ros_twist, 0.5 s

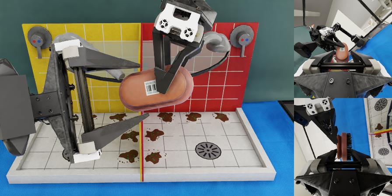R -55 -24 316, -36 35 -87, 88 -20 -44, 50. L -82 16 318, 18 -98 9, -54 -18 -82, 63. Camera -407 -1 508, 85 1 -52, 0 -100 0

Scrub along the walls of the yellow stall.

right_twist: {linear: {x: 0.000, y: 0.000, z: 0.000}, angular: {x: 0.00, y: 0.00, z: 0.00}}
right_gripper: {position: 0.010}
left_twist: {linear: {x: 0.004, y: -0.005, z: -0.001}, angular: {x: 0.00, y: 0.01, z: 0.00}}
left_gripper: {position: 0.063}
